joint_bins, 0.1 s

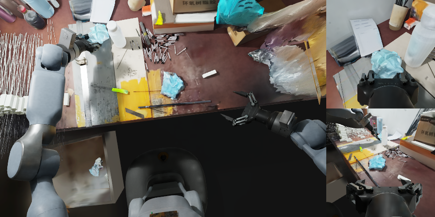R joints -14 -4 -56 105 61 12 -28, 400 -299 853, 51 66 -56, 79 -61 0, 103. L joints 0 -67 25 -31 -27 26 35, 788 221 745, 55 -34 -76, -60 -79 -8, 55. Camera 334 -26 1646, 9 -2 -100, -13 -99 1

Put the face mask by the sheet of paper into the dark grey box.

128 128 128 128 128 128 128 255 128 129 128 126 128 129 128 89
